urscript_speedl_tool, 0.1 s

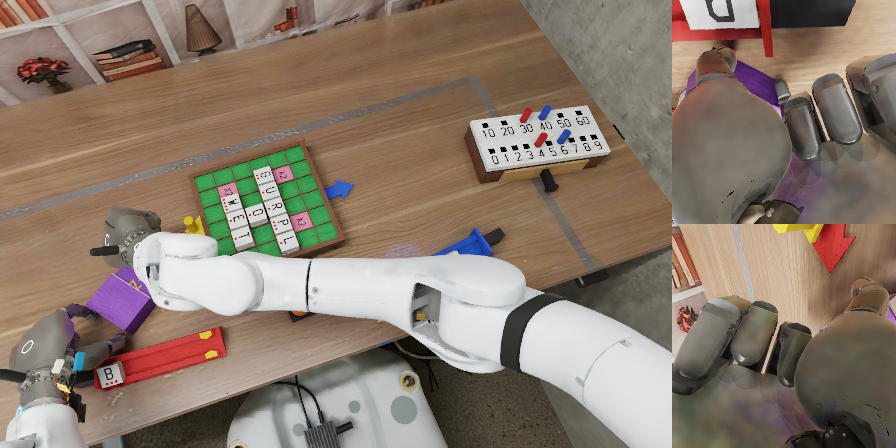R -315 736 316, 17 84 52, 86 13 -49, 69, tips -72 -125 232, -69 -209 232, -30 -138 133, -6 -138 135, 8 -150 123. L -386 768 174, 13 97 22, -87 0 50, 50, tips -69 136 222, -71 199 223, -35 150 122, -17 156 123, 5 158 114. Camera 783, 0 90 44, 100 0 0

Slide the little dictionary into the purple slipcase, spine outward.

speedl(in_tool([-0.005, -0.025, 0.004, 0.36, -0.45, 0.12]), a=5) # right
rq_move(68) # right
set_thumb([0.000, 0.000, 0.000]) # right
set_index([0.000, 0.000, 0.000]) # right
set_middle([0.000, 0.000, 0.000]) # right
set_ring([0.000, 0.000, 0.000]) # right
set_little([0.000, 0.000, 0.000]) # right
speedl(in_tool([0.000, 0.000, 0.000, 0.00, 0.00, 0.00]), a=5) # left
rq_move(120) # left
set_thumb([0.000, 0.000, 0.000]) # left
set_index([0.000, 0.000, 0.000]) # left
set_middle([0.000, 0.000, 0.000]) # left
set_ring([0.000, 0.000, 0.000]) # left
set_little([0.000, 0.000, 0.000]) # left
